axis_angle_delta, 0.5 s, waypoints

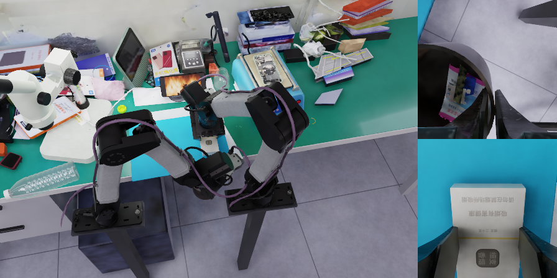R 239 -100 33, 43 -1 -90, 1 -100 2, 50. L 78 -102 -45, 30 -46 -84, -87 -50 -3, 6. Camera -451 -8 1037, 56 -8 -83, -14 -99 0

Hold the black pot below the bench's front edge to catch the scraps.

right position: 2.8 0.0 1.8; rotation: 0.46 -0.89 0.01 3.5; gripper: 4.3
left position: 0.0 0.0 0.0; rotation: -0.72 -0.34 0.61 0.1; gripper: 0.0
